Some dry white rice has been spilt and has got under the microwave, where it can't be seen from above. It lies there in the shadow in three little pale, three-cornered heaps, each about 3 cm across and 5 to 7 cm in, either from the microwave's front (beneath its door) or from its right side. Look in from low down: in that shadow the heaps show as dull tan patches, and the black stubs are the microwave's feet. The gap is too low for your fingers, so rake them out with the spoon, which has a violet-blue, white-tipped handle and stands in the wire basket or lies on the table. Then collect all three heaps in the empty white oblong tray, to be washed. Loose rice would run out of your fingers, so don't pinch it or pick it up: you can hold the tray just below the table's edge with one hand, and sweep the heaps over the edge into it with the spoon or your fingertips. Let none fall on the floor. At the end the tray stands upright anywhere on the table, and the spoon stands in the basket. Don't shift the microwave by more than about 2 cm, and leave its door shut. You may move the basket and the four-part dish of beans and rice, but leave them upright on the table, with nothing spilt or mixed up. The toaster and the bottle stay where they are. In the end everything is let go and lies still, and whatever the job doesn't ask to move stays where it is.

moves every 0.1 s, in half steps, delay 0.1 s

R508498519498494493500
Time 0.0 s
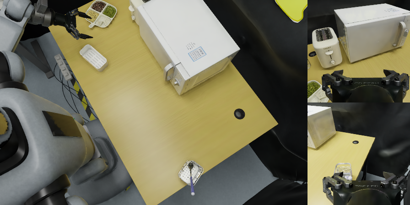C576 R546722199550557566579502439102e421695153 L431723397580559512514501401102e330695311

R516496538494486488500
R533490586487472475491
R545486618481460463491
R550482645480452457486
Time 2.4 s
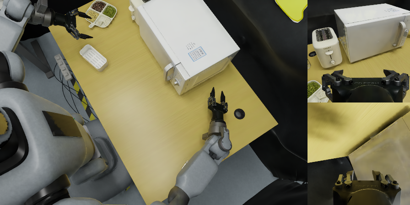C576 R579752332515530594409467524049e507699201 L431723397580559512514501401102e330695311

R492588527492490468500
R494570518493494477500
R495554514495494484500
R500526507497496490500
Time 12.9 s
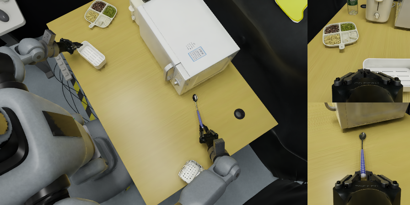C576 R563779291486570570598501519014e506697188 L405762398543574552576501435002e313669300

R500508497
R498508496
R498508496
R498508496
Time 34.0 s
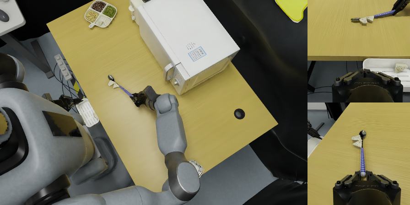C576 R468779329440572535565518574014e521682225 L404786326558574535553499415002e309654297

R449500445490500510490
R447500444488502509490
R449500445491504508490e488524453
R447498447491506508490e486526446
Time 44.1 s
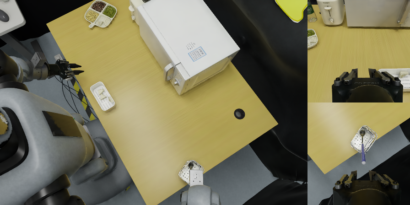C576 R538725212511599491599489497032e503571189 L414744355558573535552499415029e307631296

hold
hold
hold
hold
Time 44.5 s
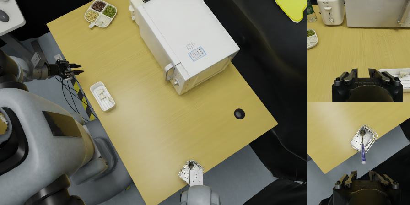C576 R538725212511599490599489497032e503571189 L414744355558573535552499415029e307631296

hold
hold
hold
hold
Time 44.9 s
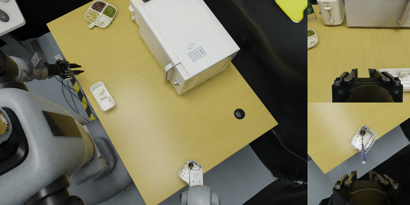C576 R538725212511599490599489497032e503571189 L414744355558573535552499415029e307631296

hold
hold
hold
hold
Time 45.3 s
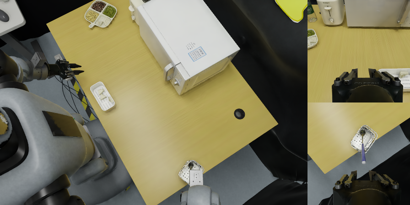C576 R538725212511599490599489497032e503571189 L414744355558573535552499415029e307631296

done
